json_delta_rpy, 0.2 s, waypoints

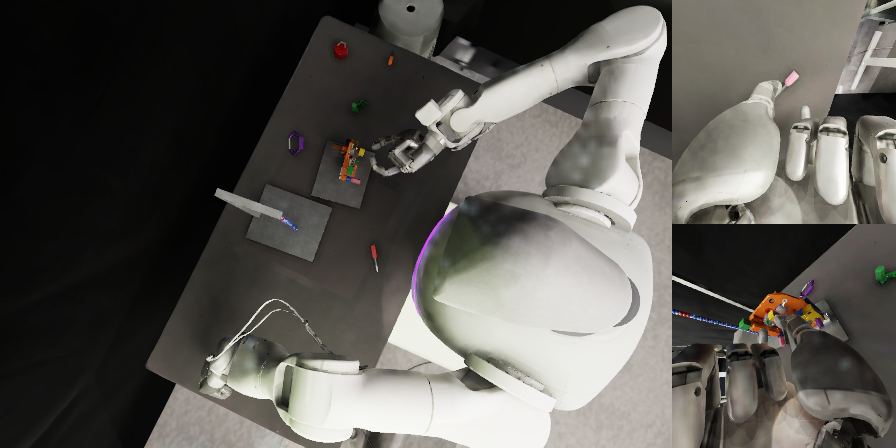R 379 -167 203, 94 30 -15, 28 -95 -14, 19, tips -50 -73 198, -47 -98 196, -29 -70 100, -9 -76 95, 8 -85 85. L 462 508 58, -38 30 -88, 62 79 0, 48, tips -51 68 197, -49 126 197, -23 78 97, -4 79 90, 17 85 83. Camera 347 107 1089, 4 -9 -100, -90 -44 0

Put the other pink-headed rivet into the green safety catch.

{"right": {"position": {"x": 0.1, "y": 0.0, "z": 0.0}, "rotation": {"roll": 0.0, "pitch": -0.1, "yaw": 0.0}, "grip": 0.23, "thumb": {"thumb_x": 0.2, "thumb_y": -0.3, "thumb_z": -0.2}, "index": {"index_x": 0.2, "index_y": 0.4, "index_z": -0.2}}, "left": {"position": {"x": -1.1, "y": -0.3, "z": -3.8}, "rotation": {"roll": 0.0, "pitch": 0.1, "yaw": 0.1}, "grip": 0.28, "thumb": {"thumb_x": 2.9, "thumb_y": 6.2, "thumb_z": -1.5}, "index": {"index_x": 2.5, "index_y": -6.3, "index_z": -1.2}, "middle": {"middle_x": 0.0, "middle_y": 0.1, "middle_z": -0.1}}}
